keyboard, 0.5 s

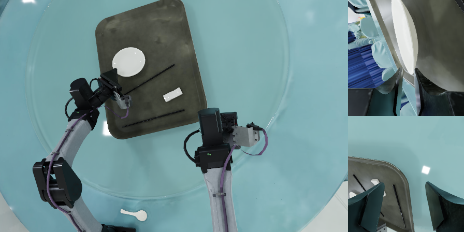R -35 808 115, 19 87 45, 9 44 -89, 65. L -430 857 348, 49 48 73, -30 88 -38, 18. Camera 909, -21 96 18, 98 21 0

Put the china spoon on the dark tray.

R> d109 r12 s77 e14 z4 L> a16 r42 s27 x1
